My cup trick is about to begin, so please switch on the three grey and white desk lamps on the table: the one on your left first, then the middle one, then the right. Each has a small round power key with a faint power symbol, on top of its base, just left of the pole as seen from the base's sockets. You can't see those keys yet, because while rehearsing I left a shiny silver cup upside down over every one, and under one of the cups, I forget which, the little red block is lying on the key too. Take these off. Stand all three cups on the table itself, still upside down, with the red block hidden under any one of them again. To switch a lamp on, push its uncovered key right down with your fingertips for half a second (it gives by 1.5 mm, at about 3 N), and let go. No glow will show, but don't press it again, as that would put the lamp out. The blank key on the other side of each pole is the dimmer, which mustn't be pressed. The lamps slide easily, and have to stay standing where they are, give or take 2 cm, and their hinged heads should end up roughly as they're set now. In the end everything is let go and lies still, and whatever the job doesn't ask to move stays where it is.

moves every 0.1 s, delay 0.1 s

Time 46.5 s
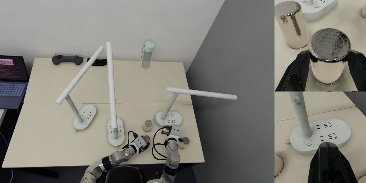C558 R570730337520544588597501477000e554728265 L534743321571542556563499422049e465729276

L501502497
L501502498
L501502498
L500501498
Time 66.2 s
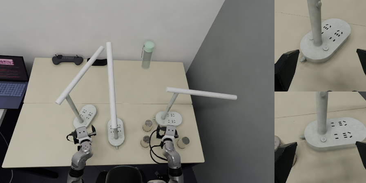C558 R562731338511544589599500488081e564723259 L444730333472543586595500531081e444729261

hold
hold
hold
hold
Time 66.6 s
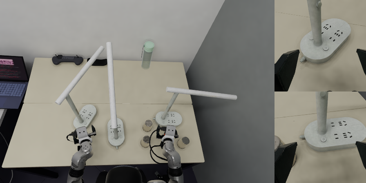C558 R562731338511544589599500488081e564723259 L444730333472543586595500531081e444729261

done
